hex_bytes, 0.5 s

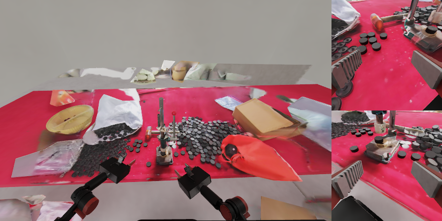R 87 686 328, -45 47 76, 86 0 51, 70. L -245 689 393, 41 47 78, 89 0 -46, 70. Base. Camera 783, -1 60 80, 100 1 0

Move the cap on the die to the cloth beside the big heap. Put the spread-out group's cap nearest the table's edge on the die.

910621C4E92E94781D000800800800800800800000800800800
